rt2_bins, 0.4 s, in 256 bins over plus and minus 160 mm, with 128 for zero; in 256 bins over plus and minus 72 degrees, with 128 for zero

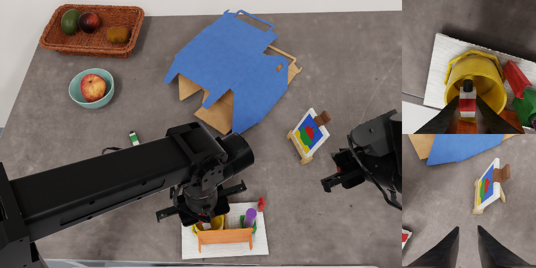R 248 -221 191, 59 25 -77, 39 -92 0, 17. L 169 29 79, -10 0 -100, 32 -95 -3, 14. Camera -1 1 710, 50 5 -87, 0 -100 -5

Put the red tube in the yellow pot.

0 128 128 128 128 128 128 205 127 128 118 128 128 128 255
